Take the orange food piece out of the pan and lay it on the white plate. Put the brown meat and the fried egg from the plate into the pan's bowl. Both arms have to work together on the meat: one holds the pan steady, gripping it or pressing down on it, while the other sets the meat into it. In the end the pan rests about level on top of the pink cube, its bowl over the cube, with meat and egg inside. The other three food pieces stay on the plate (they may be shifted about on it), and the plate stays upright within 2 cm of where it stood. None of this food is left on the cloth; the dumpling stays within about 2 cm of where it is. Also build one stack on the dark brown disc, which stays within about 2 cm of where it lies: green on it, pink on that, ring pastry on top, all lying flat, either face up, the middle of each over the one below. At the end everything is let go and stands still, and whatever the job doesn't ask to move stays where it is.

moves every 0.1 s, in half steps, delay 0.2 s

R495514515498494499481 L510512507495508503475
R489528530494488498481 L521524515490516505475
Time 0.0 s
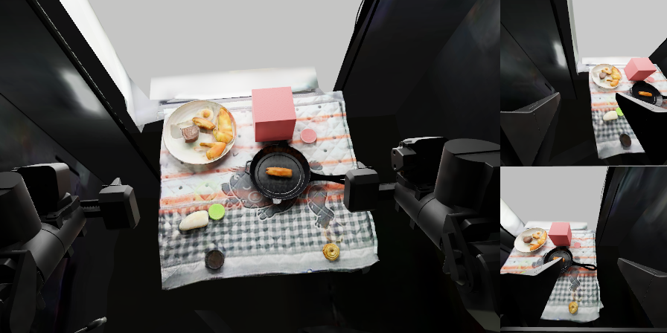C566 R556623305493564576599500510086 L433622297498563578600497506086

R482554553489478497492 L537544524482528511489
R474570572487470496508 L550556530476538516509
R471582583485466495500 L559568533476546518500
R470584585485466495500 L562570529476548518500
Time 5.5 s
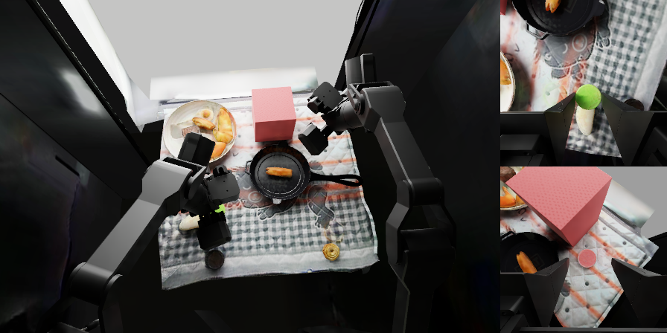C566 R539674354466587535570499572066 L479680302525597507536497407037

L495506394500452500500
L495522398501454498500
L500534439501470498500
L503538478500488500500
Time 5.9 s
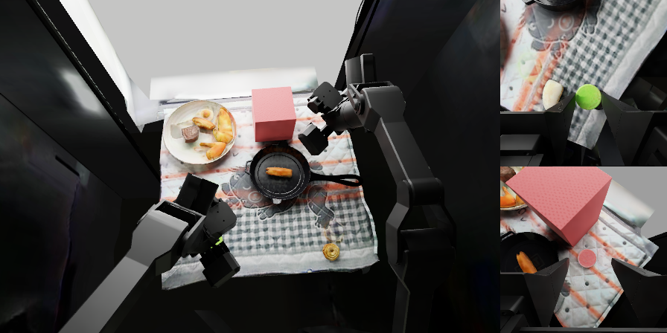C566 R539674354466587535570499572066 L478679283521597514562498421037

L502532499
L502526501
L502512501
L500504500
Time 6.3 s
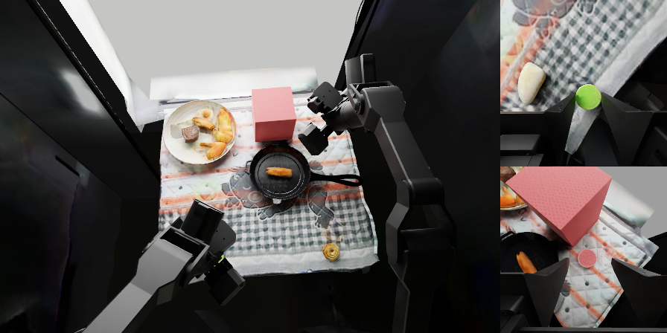C566 R539674354466587535570499572066 L478686278520597516569498428037

hold
hold
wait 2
L500500500500500500515
L500500500498500499515
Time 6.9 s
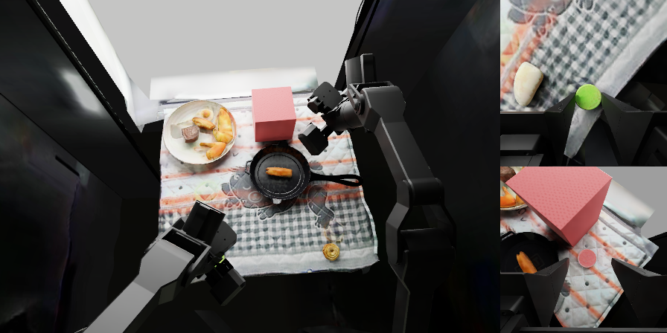C566 R539674354466587535570499572066 L478687278520597516569498427037

L500500500500500500508
hold
hold
hold
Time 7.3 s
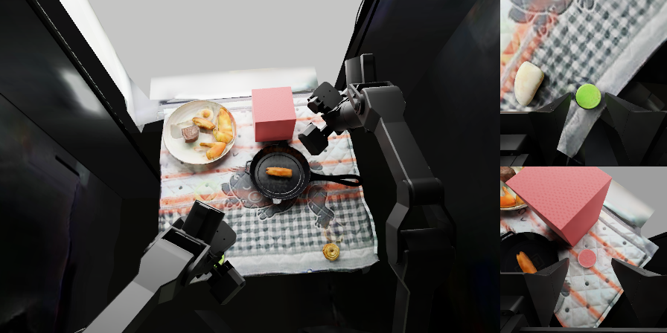C566 R539674354466587535570499572066 L478687278520597516569498428052

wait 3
L496482499
L494464498
L473440513501486498500
L452430527501474496500
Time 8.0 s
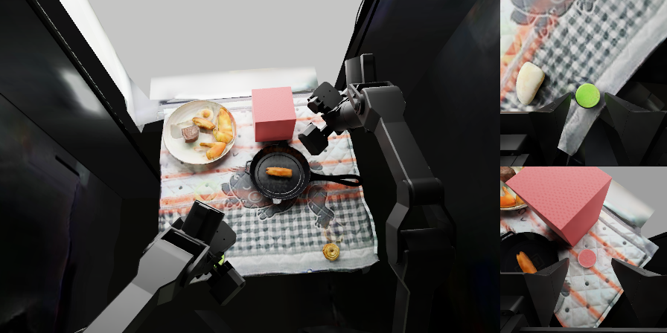C566 R539674354466587535570499572066 L478685278520597516569498428052

R498518499 L428430545503462497524
R496532501 L417436554503454497524
R493548504 L408440562505448497512
R491556508 L408444562505448497500
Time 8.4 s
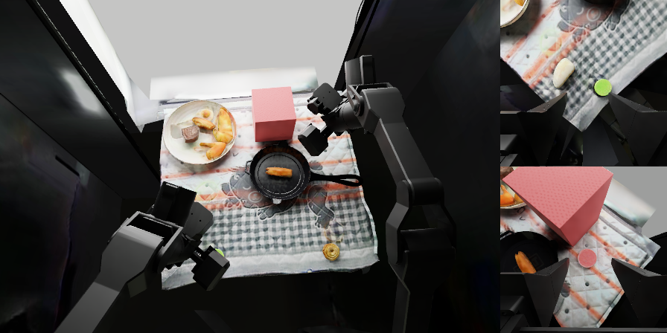C566 R539676354466587535570499572066 L467672284518596521582497442071

R492546506 L407444564505448497500
R494532505 L406444563505448497500
R496518505 L411446559504450499500
R497518503 L414448557502452499500
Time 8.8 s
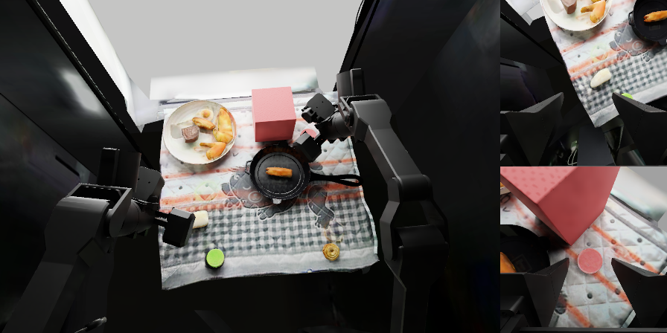C566 R538685355465587535570499572066 L448660296510595530597497475075

R499512502 L435460543502462499500
R499504502 L453470532502474499500
R500502500500500500495 L481488515502488501500
R502500501500500500495 L494496505
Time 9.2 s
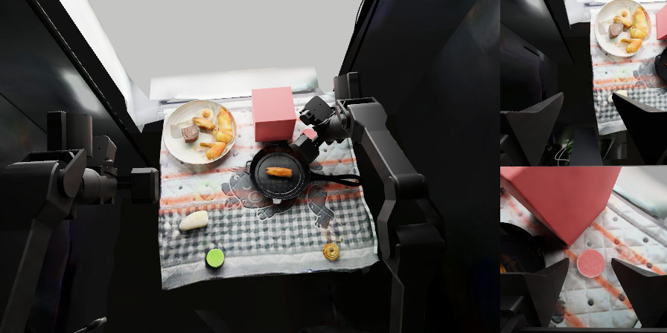C566 R537688355465587535570499572066 L432651306502594533600496505075

R500500500500500500495
R499500502500500500495
R502500501500500500495
R501498502500500500495
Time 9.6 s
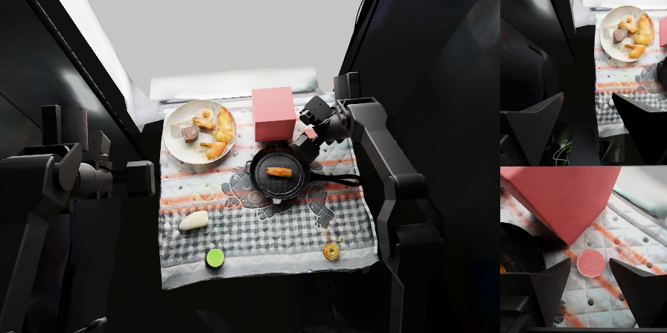C566 R537688355466587535570499572056 L431650307500594534600497508075

R500502500500500500495
R499500502500500500495
R500500500500500500495
R500498500500500500495
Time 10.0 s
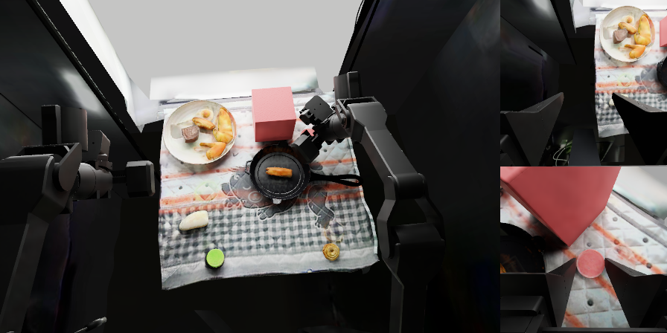C566 R537688355466587535570499572044 L431650307500594534600497509075

R500500500500500500495
R499498502500500500495
R500500500500500500495
R500500500502500501495
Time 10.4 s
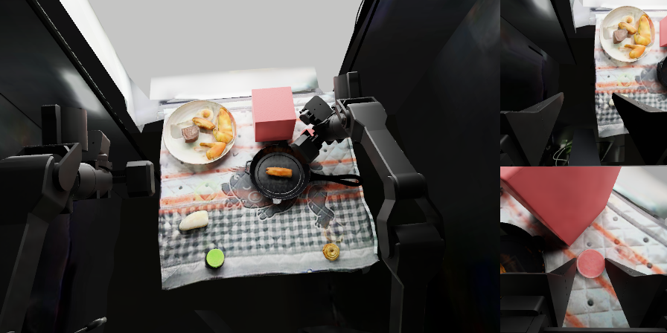C566 R537688355466587534570499572042 L431650307500594534600497509075

R503484497500500500508
R506466494
R508454494
R509456492
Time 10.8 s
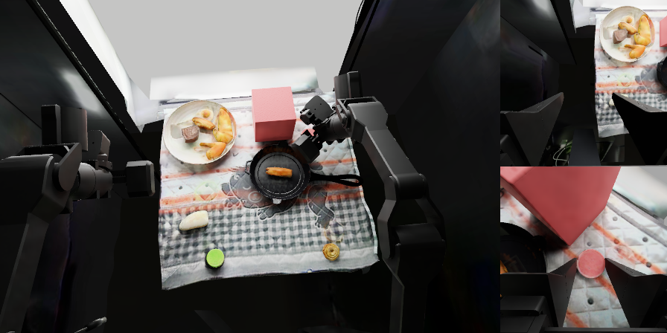C566 R538686355466588534570500571042 L431650307500594534600497509075

R506476495
R502490499
hold
hold
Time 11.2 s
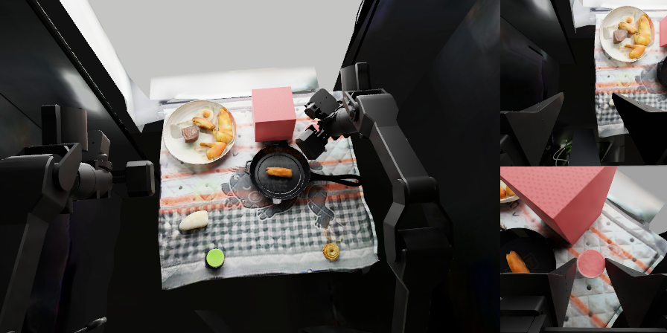C566 R539680354466587534570500571042 L431650307500594534600497509075

hold
R488494486
R476486470
R457470443
R445460425500498500500
R435460411
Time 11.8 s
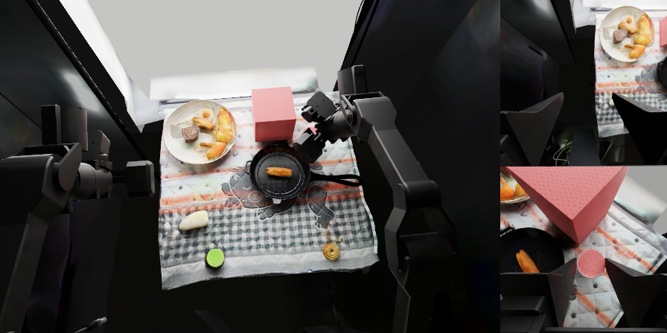C566 R536677350466587534570499572042 L431650307500594534600497509075

R434464409
R430478406
R431488404500498500500
R429500403
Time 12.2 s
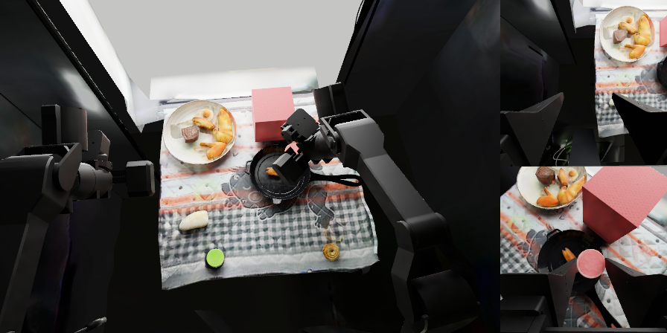C566 R523670332465587534569499572042 L431650307500594534600497509075

R427508403
R428512405499498502500
R430514406
R429514403
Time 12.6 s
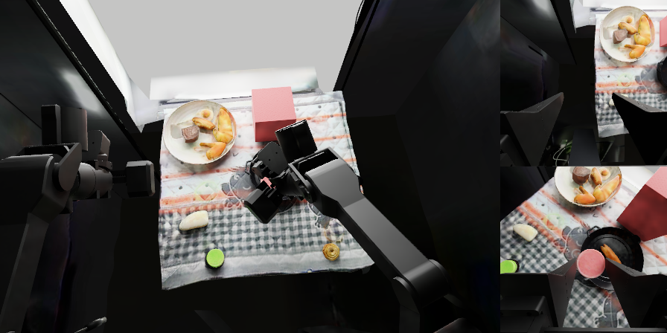C566 R508670313465587534568499573042 L431650307500594534600497509075

R429514403
R429514403500498500500
R428514405
R431524416
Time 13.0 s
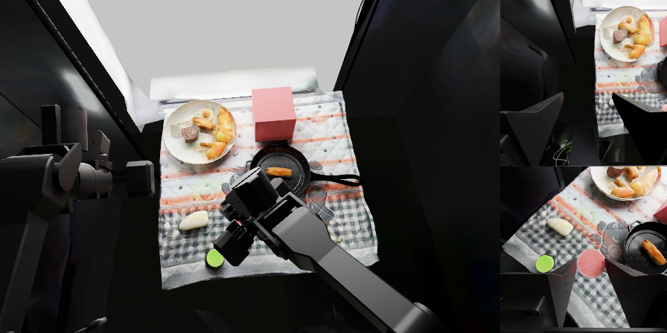C566 R493672293464587533567499574042 L431650307500594534600497509075

R437534426
R460538459
R479536485
R493530504
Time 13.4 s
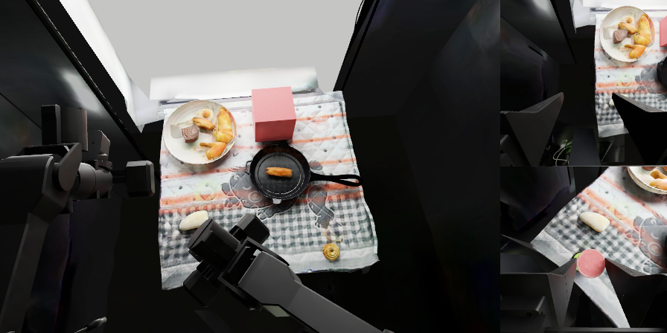C566 R480677277464587533566499575042 L431650307500594534600497509075

R494524505
R497512503
R502504501
hold
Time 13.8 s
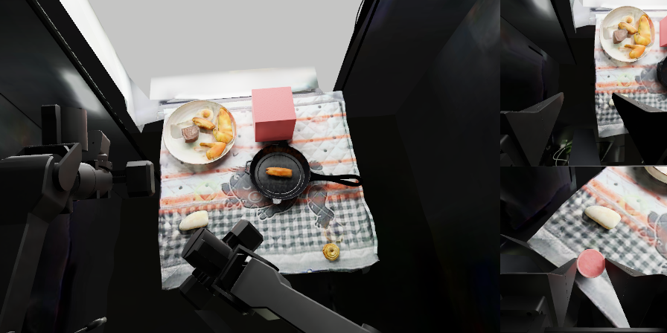C566 R478683277464587533566499575042 L431650307500594534600497509075

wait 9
R500500500500498500516
R498500501500500500516
R498500499500500500509
hold
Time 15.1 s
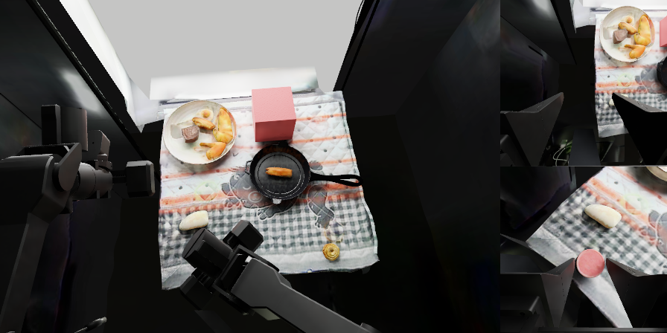C566 R478683277464587533566499575054 L431650307500594534600497509075

hold
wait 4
R507482498
R512462495
R547454496498510499500
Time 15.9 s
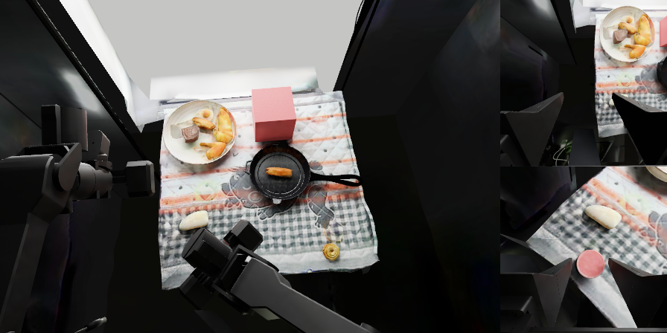C566 R478683277464587533566498575057 L431650307500594534600497509075

R583458496497518497500
R613478501493526496500
R625494502494530494500
R632502505494532494500
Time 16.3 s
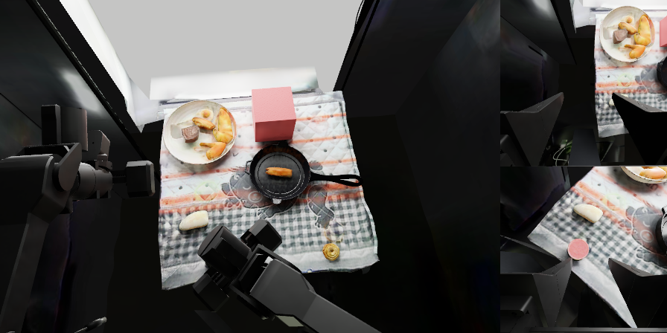C566 R487675276467588534570499571057 L431650307500594534600497509075

R630502504493532496500
R630500506493532496500
R630502506491532495500
R626500505491530495500
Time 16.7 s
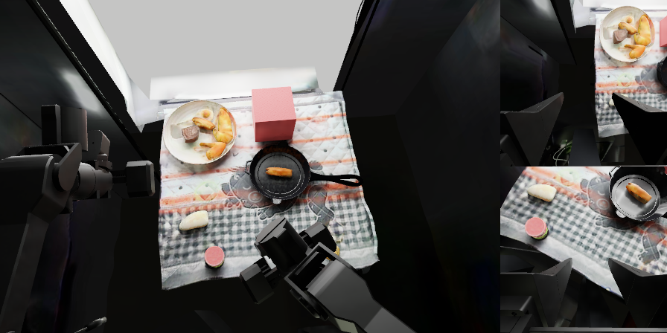C566 R516674277479591537586499551057 L431650307500594534600497509075

R620502503493528496500
R592502501494522498500
R566500501496516499500
R531500501498506499500
